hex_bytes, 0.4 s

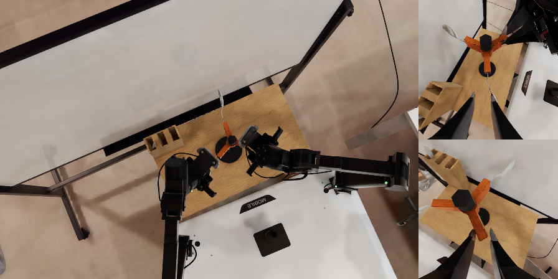R 135 1299 193, -49 78 39, 60 -3 80, 27. L -14 1269 121, 43 78 46, 73 -1 -68, 29. Camera 1473, 0 99 16, 100 0 0

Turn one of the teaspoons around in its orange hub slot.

9127F26E589E8BC7819E5800800800800800800AD5
